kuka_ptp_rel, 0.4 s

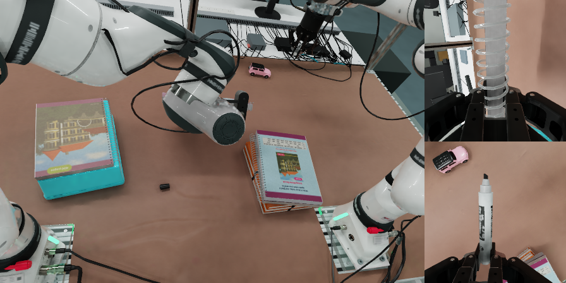R joints 34 16 -25 -94 12 105 46, 603 -379 301, -7 6 -100, -65 -76 0, 16. L joints -53 3 -15 -129 75 130 -28, 348 25 268, 80 -7 -59, -59 5 -80, 20. Camera -251 201 865, 58 -23 -78, -14 -97 18

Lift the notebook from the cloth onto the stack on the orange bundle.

R: PTP_REL {A1 -0.01, A2 0.08, A3 -0.04, A4 0.08, A5 0.06, A6 -0.02, A7 -0.07}
R: GRIP(0.0)
L: PTP_REL {A1 0.00, A2 -0.07, A3 -0.01, A4 -0.13, A5 0.04, A6 0.02, A7 -0.08}
L: GRIP(0.2)
